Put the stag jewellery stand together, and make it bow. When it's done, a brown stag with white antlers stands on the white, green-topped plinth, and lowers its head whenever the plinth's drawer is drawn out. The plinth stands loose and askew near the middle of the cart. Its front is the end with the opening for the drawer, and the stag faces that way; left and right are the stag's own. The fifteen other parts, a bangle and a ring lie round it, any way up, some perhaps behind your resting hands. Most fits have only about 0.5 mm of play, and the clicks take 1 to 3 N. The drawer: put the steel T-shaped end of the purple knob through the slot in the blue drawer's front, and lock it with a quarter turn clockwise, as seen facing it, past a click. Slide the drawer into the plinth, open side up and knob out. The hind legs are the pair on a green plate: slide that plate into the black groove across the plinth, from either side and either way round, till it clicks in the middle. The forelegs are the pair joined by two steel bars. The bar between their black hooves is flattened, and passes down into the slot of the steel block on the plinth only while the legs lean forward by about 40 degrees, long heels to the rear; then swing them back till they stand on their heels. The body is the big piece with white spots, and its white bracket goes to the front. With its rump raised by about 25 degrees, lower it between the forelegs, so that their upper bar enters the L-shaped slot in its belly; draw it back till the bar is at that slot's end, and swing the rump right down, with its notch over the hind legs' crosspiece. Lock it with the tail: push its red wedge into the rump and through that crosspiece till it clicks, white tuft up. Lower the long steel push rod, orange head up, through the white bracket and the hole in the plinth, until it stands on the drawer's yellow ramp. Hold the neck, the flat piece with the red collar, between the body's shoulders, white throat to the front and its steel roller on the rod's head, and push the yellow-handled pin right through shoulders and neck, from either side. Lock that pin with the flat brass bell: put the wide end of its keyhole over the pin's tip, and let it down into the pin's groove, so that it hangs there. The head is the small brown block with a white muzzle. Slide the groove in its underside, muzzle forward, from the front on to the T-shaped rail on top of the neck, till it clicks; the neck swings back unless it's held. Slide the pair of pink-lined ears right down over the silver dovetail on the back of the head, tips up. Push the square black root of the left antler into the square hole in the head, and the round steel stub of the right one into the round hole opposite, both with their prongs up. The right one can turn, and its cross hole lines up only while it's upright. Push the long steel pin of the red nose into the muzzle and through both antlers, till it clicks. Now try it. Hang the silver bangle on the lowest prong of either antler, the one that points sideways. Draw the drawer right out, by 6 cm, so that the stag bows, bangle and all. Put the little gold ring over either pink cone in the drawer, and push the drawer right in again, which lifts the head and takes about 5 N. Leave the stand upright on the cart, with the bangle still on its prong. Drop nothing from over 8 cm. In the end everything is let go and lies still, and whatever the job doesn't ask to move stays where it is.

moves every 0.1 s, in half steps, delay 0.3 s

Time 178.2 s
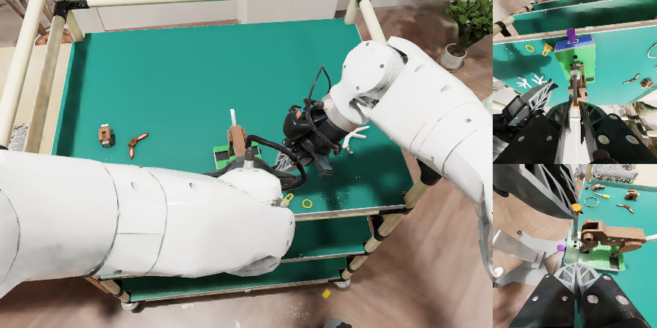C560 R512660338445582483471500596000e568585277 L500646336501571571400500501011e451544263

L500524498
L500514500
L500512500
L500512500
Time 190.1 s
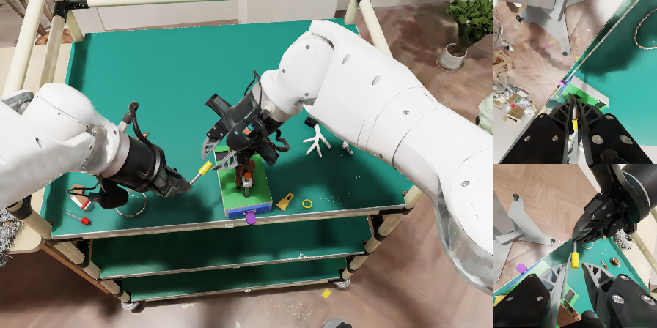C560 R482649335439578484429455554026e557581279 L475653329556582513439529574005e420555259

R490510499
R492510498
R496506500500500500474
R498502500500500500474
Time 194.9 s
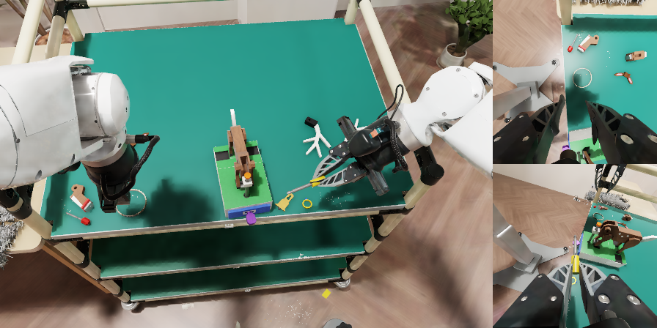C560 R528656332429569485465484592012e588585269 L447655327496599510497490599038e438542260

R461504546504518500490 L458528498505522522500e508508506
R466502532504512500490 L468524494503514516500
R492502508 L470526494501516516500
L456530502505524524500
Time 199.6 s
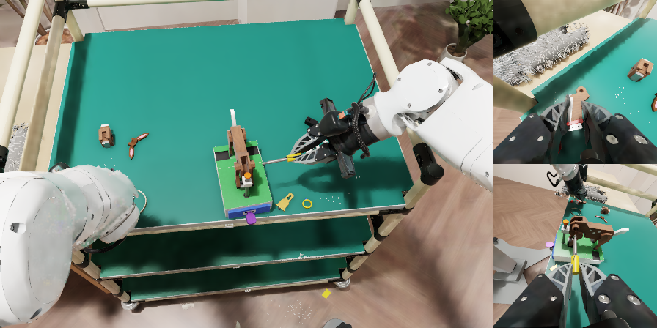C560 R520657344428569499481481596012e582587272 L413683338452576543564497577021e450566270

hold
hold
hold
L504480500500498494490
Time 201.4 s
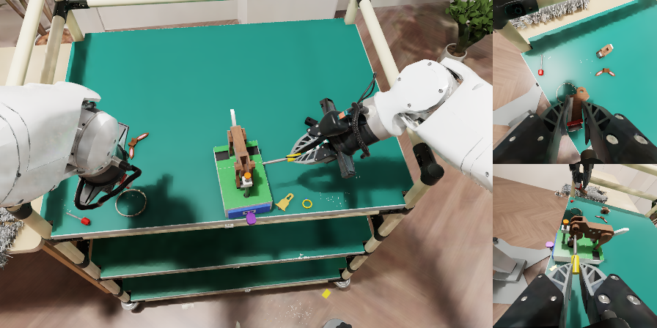C560 R520657344428569499481481596012e582587272 L441658336493596528538477590021e439542261

L542474502499494486490
L544476500499494486490
L560470501497492480490
L570464502497492478490
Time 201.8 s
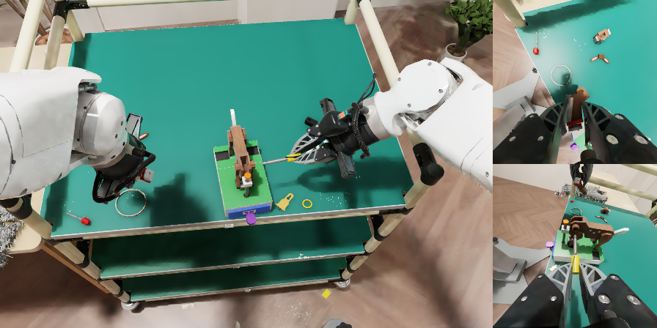C560 R520657344428569499481481596012e582587272 L452653335504597526530474592021e437540259

L544474504501496486490
L544476502501494484490
L558474499497490478490
L570470500495492476490
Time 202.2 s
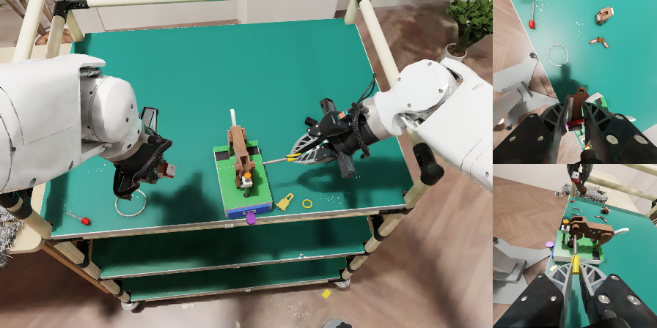C560 R520657344428569499481481596012e582587272 L463649334515596524523473594021e437540258

L542480502499496486490
L542482502499494484490
L560480499497490476490
L562480499497490476490
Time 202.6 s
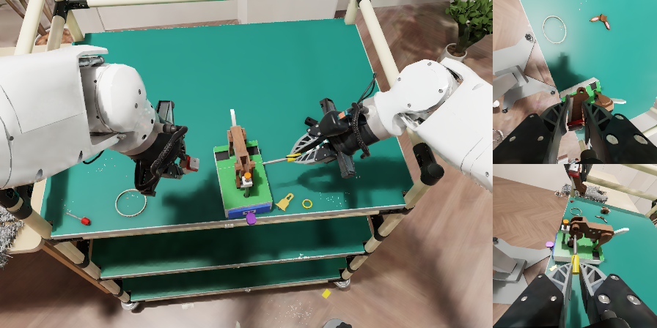C560 R520657344428569499481481596012e582587272 L474645334527594523514473595021e435540258

L556486499495490476490
L554488499495490474490
L546490500497492478490
L538494502497492478490
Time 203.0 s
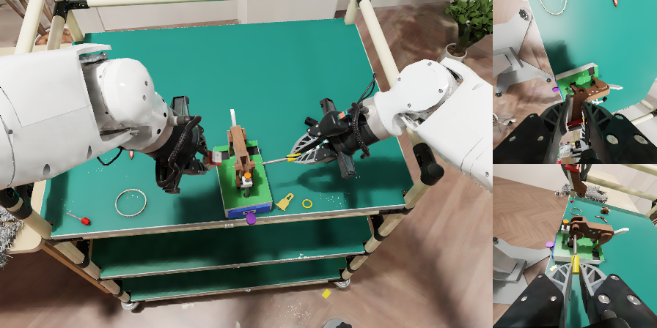C560 R520657344428569499481481596012e582587272 L485641334539589523504473596021e434541259

L534500500495492478490e476526507
L526502501495492482490
L520498503497494484490
L512496505501496490490
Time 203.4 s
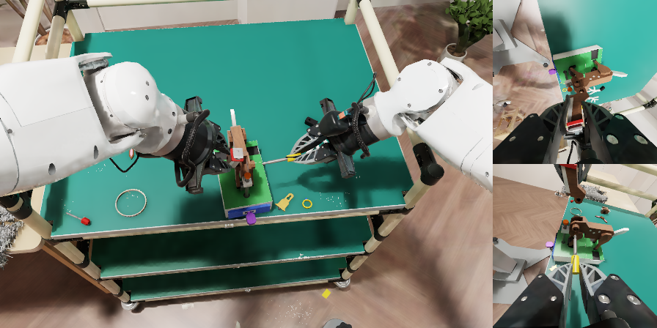C560 R520657344428569499481481596012e582587272 L494640334552582523494476597021e431544260

L506502504501494490490
L510504503497494486490
L508510500495494482490
L508508504497492482490
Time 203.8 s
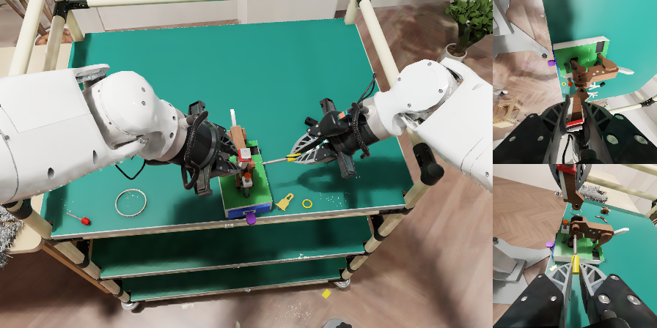C560 R520657344428569499481481596012e582587272 L497641334558577524488478597021e428548261

L504506504499494488490
L502500502500498494490
L500496504
L500496504
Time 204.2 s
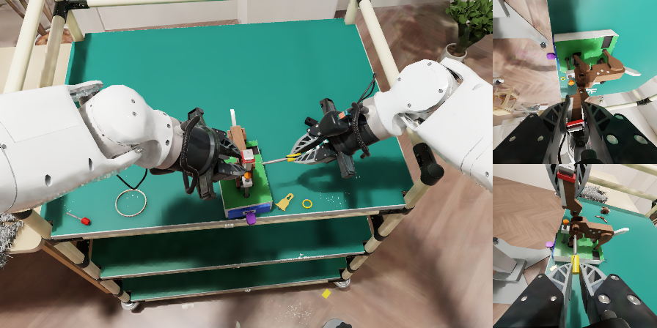C560 R520657344428569499481481596012e582587272 L499643334566571525482482597021e426552261

L500496504
L500494504
L500496502
hold
hold
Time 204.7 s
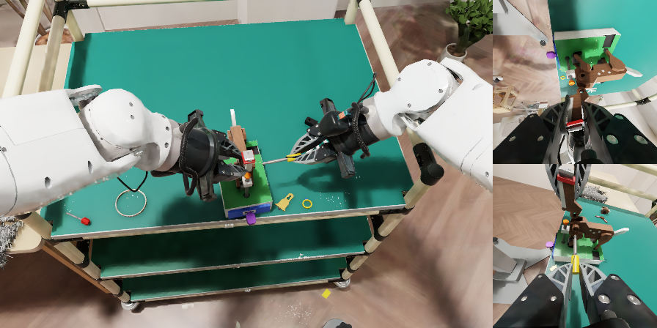C560 R520657344428569499481481596012e582587272 L499644335567570525481483597021e425553262

L500502502
L500510502
L500514502498498502490
L500514500
L502508500
L500506500
L500504500
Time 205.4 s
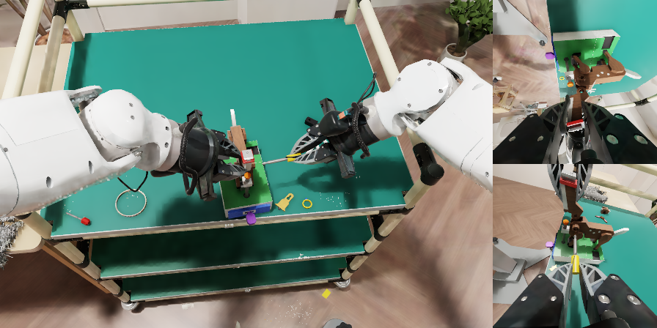C560 R520657344428569499481481596012e582587272 L499644335566570526480483597021e425554262

L502504498
L502504498
L502504498
hold
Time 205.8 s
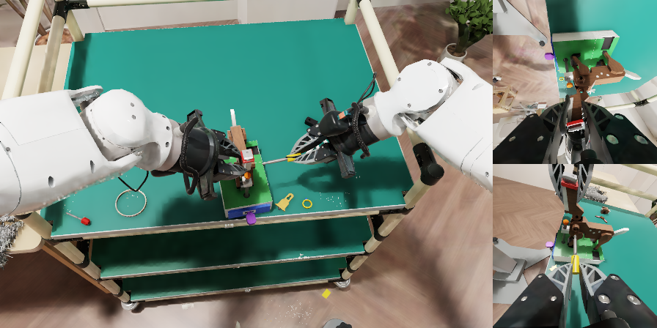C560 R520657344428569499481481596012e582587272 L499645336566570526480483597021e426554262

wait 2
R496500500
R490500499500500504490
R488500499
R486500499498498504490
R492498500
hold
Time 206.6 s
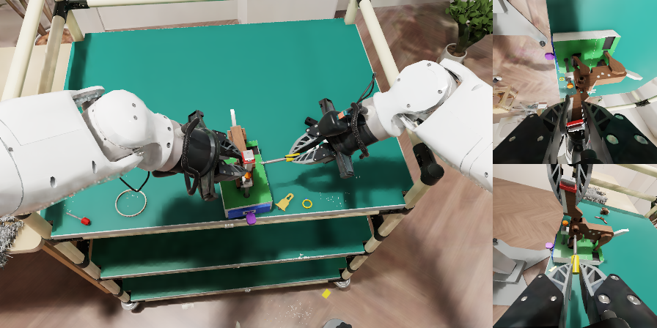C560 R519657344427569499481481596012e582587272 L499645336566571526480483597021e426554262

hold
hold
L500502500
hold
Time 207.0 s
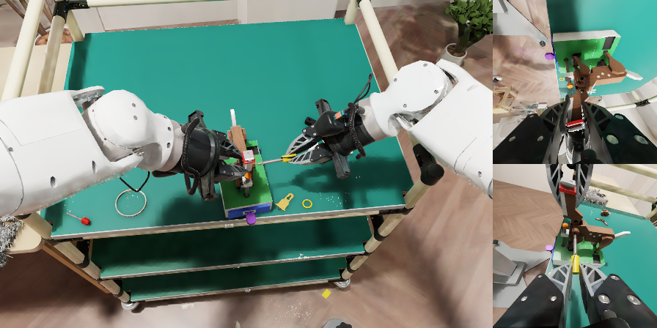C560 R517657344426568498481482596012e580588272 L499645335566571526481483597021e426555262

L498502500
L498502500
L500506500
L500508500
L498512502
L498514504
L500510502
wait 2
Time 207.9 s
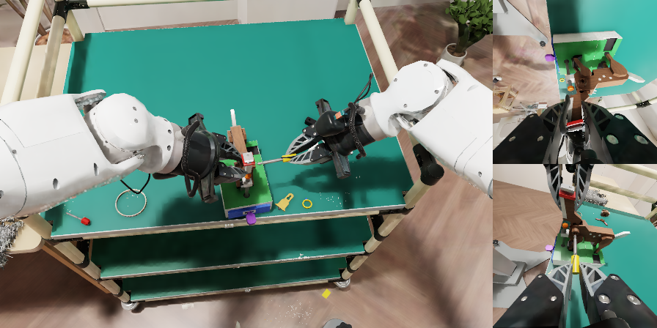C560 R517657344426568498481481596012e580588272 L499647336566571526480483597021e426555263

hold
L500502502
L500506502
L500508504
L498510504
L498506502
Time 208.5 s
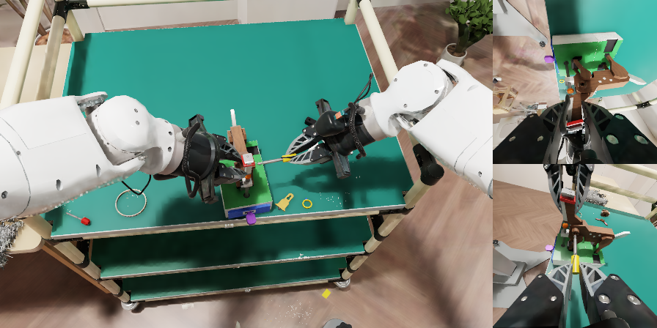C560 R517657344426568498481481596012e580588272 L499648336566571526480483597021e426556263

hold
hold
hold
R498500500
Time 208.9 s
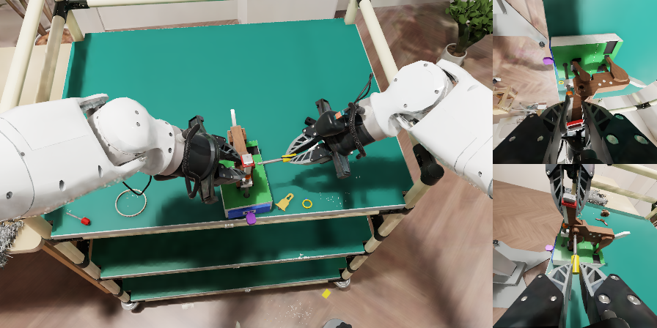C560 R517657344426568498481481596012e580588272 L499650336566571526480483597021e427557264

hold
R496502500
R492502500
R490500497
R488500497
R486500497
R486500497
R488500495
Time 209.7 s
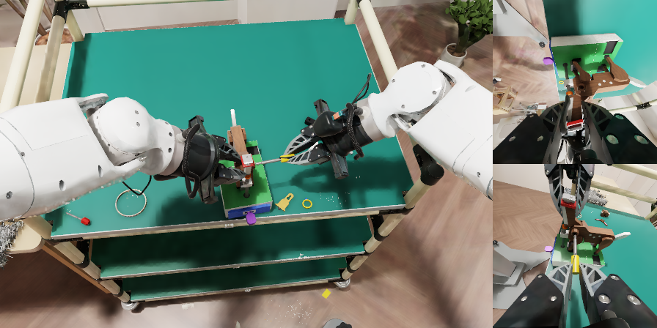C560 R516657344426567498481481596012e580588273 L499650336566571526480483597021e427557264

R494500498
hold
hold
hold
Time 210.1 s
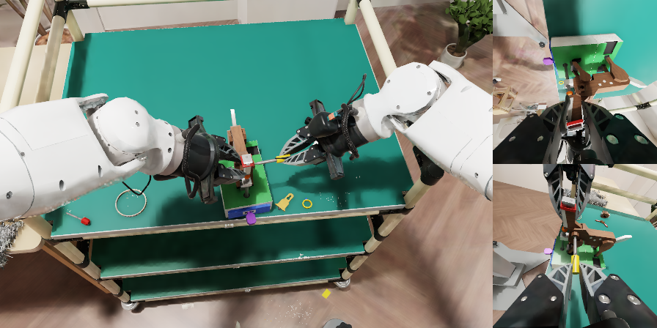C560 R514657343426567498481481596012e580588273 L499650336566571526480483597021e427557264

R492500498
R486500497
R480502495
R478502495
R478500495
R478500493
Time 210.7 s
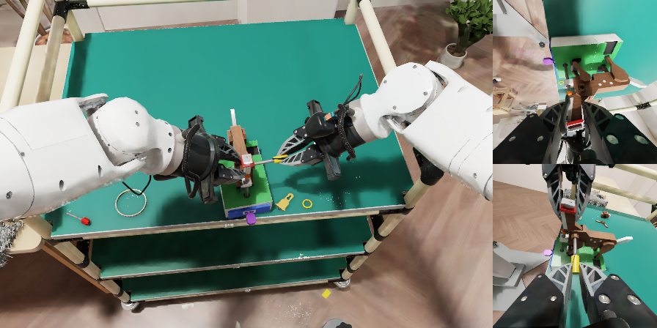C560 R513657343426567498481481596012e580588273 L499650336566571526480483597021e427557264

R478500495
R480500495
R484500495
R486500495
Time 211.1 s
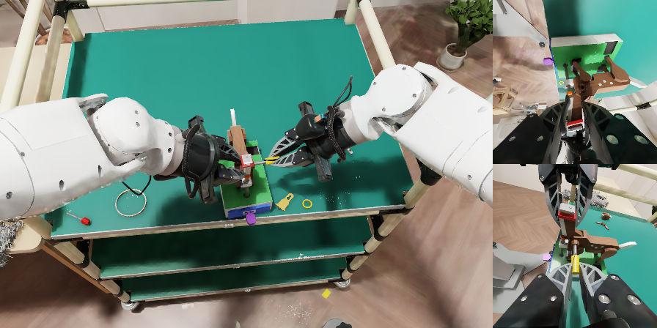C560 R509657342426567498481481596012e580587273 L499650336566571526480483597021e427557264

R484500495
R486500495
R486500495
R486500495
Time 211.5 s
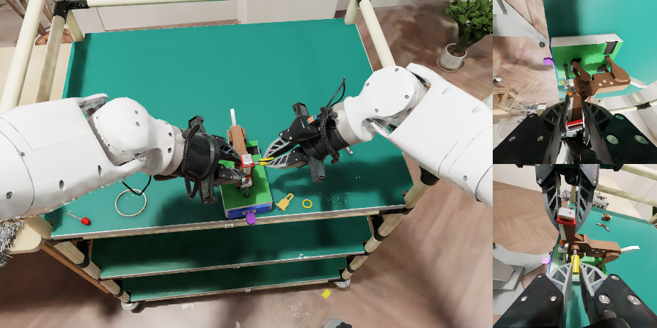C560 R506657342426568499481481596012e579587273 L499650336566571526480483597021e427557264

R488500495
R494500498
R496500498
R496500498
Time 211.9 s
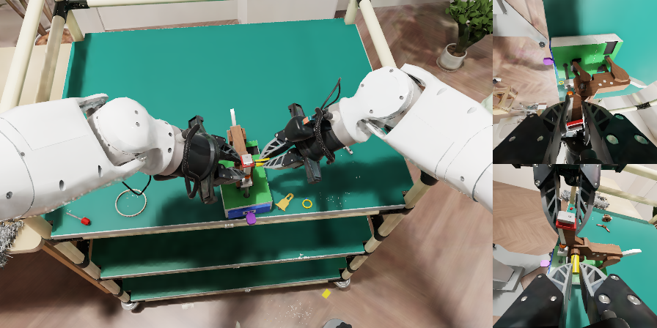C560 R505657342426568499481481596012e579587273 L499650336566571526480483597021e427557264

R496500498
hold
hold
R498500498500500502514 L500500500500500500514
R498500498500500502513 L500500500500500500513
R500500498500500502510 L500500500500500500510
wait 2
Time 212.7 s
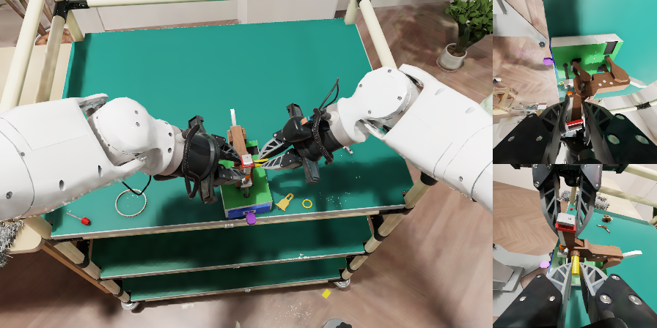C560 R504657341426567498481481596018e579587273 L499650336566571526480483597027e427557264

hold
R512472501500498496500 L492492498
R524444499502494492500 L484484495
R518452503504496494500 L486486497
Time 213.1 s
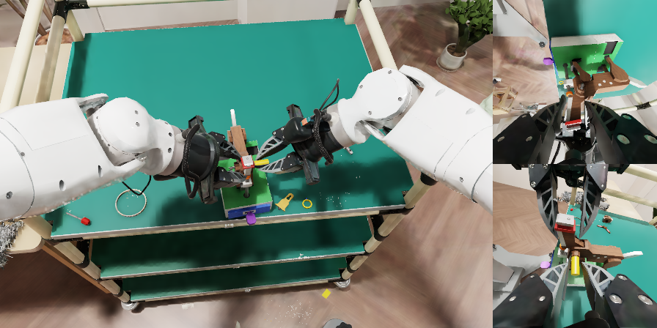C560 R504657341426567498481481596024e579587273 L499650336566571526480483597032e427557264

R522458503503488488508 L490494499
R534452500503480480508 L494500498
R527452511507486484505 L494502500
R532474510507484482500 L496502500
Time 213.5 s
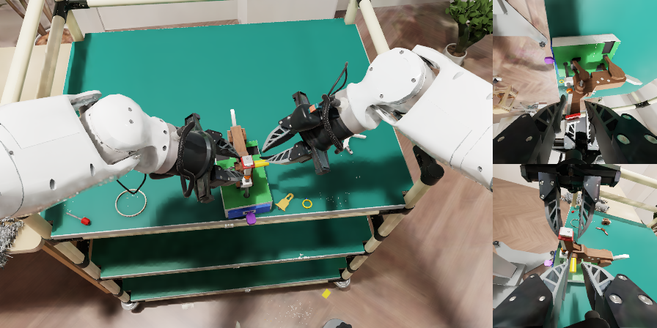C560 R507650340429570495476482595025e581582273 L498647336566570526481483597032e425556263

R540488504505478476500 L494502500
R542504508507476474511 L496500500
R540524508507476474511
R534550504505476474506
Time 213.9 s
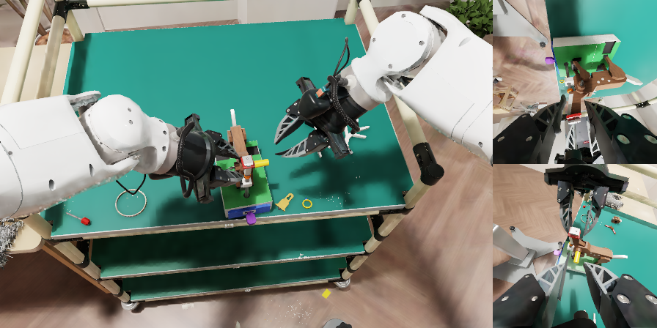C560 R514643340440579488460483590032e576577275 L498648336566570526481483597032e425556263

R530566502503478476500
R518548499501486484500
R512550499503490486500
R512560499505486484500
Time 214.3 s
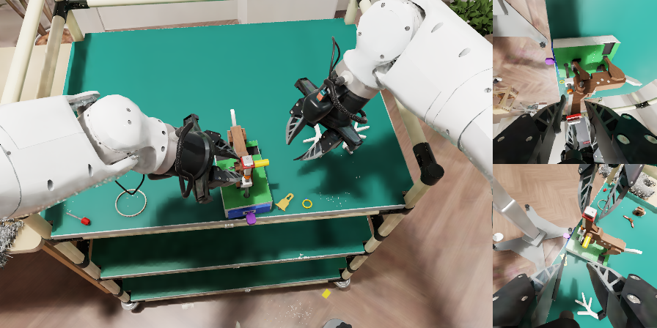C560 R521649341458589483441488580042e566578278 L497648335566571526481483597032e425556262

R508568492503484484500
R506540496501492490500
R506532498500494492500
R504532500502494492500
